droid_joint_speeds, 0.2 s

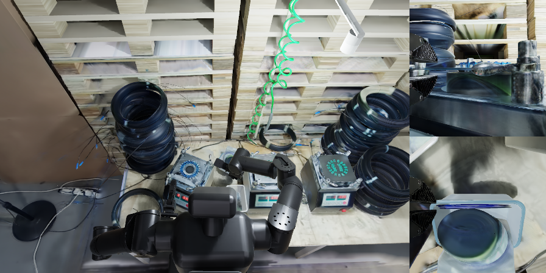R joints -72 -29 100 -87 -76 66 -31, 491 -182 118, 40 -18 -90, 78 -46 43, 9. L joints -5 55 -78 -128 -34 69 47, 360 193 266, 100 -8 -1, -1 0 -100, 18. Camera -197 29 1518, 57 -1 -82, -1 -100 0

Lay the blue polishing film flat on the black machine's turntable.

[0.01, 0.02, 0.03, 0.06, 0.05, -0.04, 0.06, 0.92, 0.00, 0.00, 0.00, 0.00, 0.00, 0.00, 0.00, 0.84]
